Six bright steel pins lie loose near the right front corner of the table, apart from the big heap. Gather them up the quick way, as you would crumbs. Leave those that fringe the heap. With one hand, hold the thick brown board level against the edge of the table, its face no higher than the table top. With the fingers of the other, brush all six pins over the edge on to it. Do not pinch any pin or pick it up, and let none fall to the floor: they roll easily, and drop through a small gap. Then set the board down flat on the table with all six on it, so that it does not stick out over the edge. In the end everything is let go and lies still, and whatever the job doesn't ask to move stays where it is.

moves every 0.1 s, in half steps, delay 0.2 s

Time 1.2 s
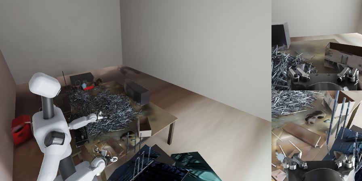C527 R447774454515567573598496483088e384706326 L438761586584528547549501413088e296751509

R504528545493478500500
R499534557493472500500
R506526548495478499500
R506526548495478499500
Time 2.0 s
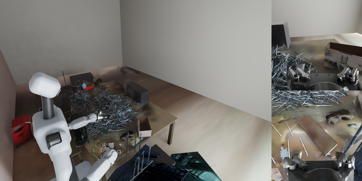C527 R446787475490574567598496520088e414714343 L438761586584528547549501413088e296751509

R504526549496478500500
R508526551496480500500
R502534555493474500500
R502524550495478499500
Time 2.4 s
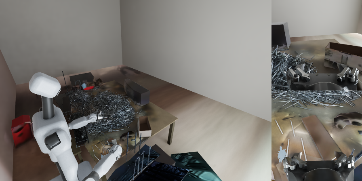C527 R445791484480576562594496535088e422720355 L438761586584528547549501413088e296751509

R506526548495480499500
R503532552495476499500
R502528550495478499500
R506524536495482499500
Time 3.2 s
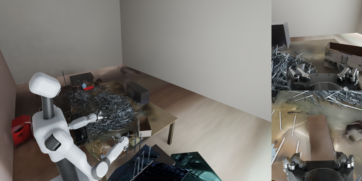C527 R445803503463581546577499564088e434726387 L438761586584528547549501413088e296751509

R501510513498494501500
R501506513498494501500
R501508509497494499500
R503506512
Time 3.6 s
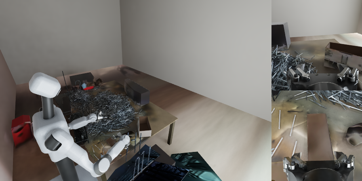C527 R445805507460581542573500568088e435726394 L438761586584528547549501413088e296751509

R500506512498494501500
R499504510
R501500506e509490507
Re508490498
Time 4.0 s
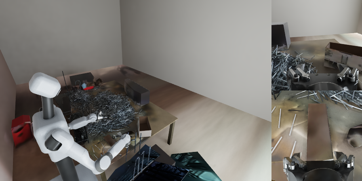C527 R445806509459582540571501571088e436726398 L438761586584528547549501413088e296751509

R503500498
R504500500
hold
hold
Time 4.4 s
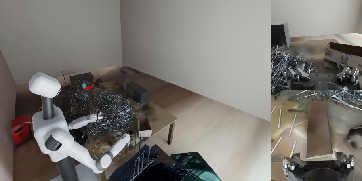C527 R445806509458582539570502571088e437725399 L438761586584528547549501413088e296751509

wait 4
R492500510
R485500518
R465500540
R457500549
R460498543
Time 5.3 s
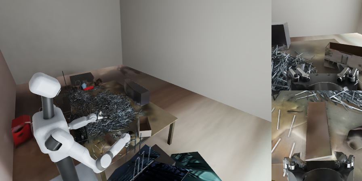C527 R443807511459582539571502571088e437725400 L438761586584528547549501413088e296751509

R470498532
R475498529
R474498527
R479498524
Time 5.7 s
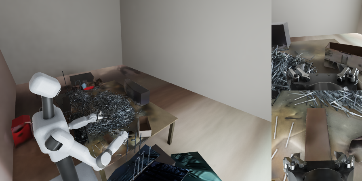C527 R437807519458582539571502571088e435727405 L438761586584528547549501413088e296751509

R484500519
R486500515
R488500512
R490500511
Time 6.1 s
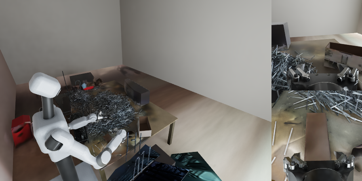C527 R433806523458582539570502571088e434728408 L438761586584528547549501413088e296751509

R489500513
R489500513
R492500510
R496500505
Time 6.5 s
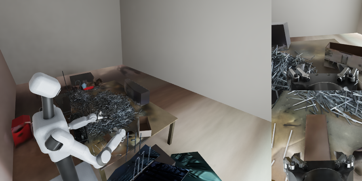C527 R431806525458582539570502571088e434728410 L438761586584528547549501413088e296751509

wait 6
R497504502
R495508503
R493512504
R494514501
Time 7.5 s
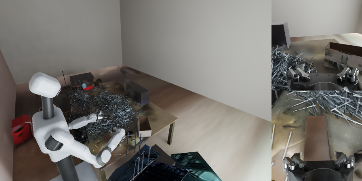C527 R430806527458582539570501571088e433728411 L438761586584528547549501413088e296751509

R492514502
R491514501
R491514501
R491514501
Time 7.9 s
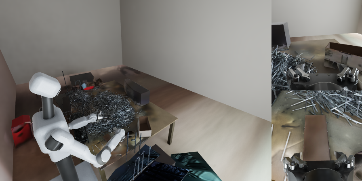C527 R430808528459582540571501571088e433729412 L438761586584528547549501413088e296751509

R492514502
R492514502
R493516500
R493516500
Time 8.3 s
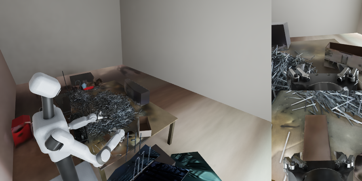C527 R429811529459582540570501571088e432730413 L438761586584528547549501413088e296751509

R493516500
R494514501
R494514501
R494516501
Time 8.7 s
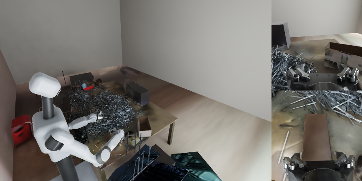C527 R428813529459582540570501571088e431730415 L438761586584528547549501413088e296751509

R493516500
R493516500
R493516500
R493514500
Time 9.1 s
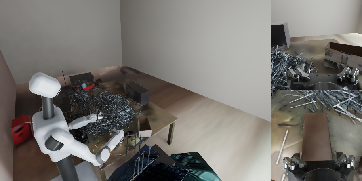C527 R427815530459582540570501571088e430731416 L438761586584528547549501413088e296751509

R495514499
R495514499
R496516498
R496516498
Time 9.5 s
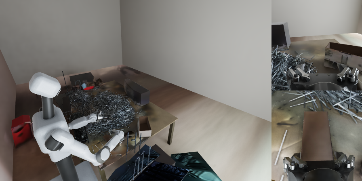C527 R427818531459582540570501571088e429731417 L438761586584528547549501413088e296751509

R500500500
R500500500
hold
hold
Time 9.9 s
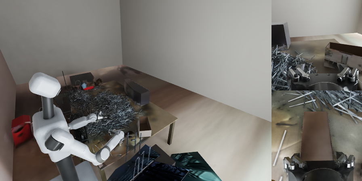C527 R426818531458582540570501571088e429731418 L438761586584528547549501413088e296751509

hold
hold
R499502498500500500460 L499504491499500503500
R499502498502500499460 L499508482497500507500
R501504497502500499460 L500514461493502511500
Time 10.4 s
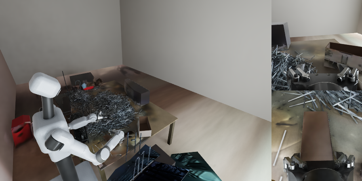C527 R426818531458582540570501571085e429731418 L438761585583529547549501413088e296750509

R499504498500500500460 L499518444493504516500e489494513
R499504498500500500460 L499520433492504519493e490492518
R501504497 L499522428492506521493
R501498497 L502518426490506518492
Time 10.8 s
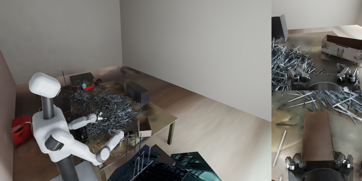C527 R426818532459582540570501571081e429731418 L437765578580539545548502412088e295750511

R501492497 L503518431490504518500
R495482484 L499520433495506522495e493434628
R490472476 L502518429495508522500
R480476459501500502490 L503518435495508519495
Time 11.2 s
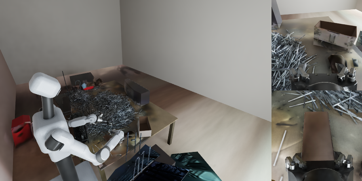C527 R427817531459582540570501571081e429731416 L436771564574554539547501412079e293744523

R471480448504502502490 L503516442496506516500
R473488451 L501512455496504512500e526470543
R473488451e500498434 L500510458496504512500e527472537
R472484449504502500490 L499512459497504514500
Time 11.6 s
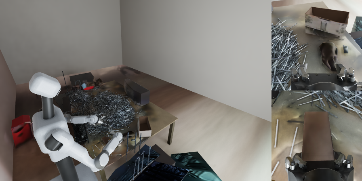C527 R423816520459582539571502570081e430732404 L436775551567566534543502410074e298736537

R473492439 L501512455496504512500
R464492440 L502514452494504513493e538480524
R468488442504502502490 L500516453494504513493e542478526
R472488442 L501514460497502514495
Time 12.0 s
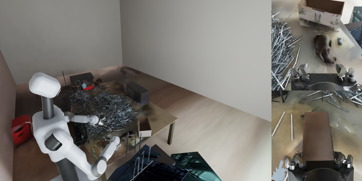C527 R418816508460582540572501569081e429732390 L435779542561574530541502409073e304732542

R471490440 L499518456495502515495
R469490441503502501490 L501516451492504514500e543484514
R470490443 L500516461494502513500e541480517
R469490441 L501514462497502514500
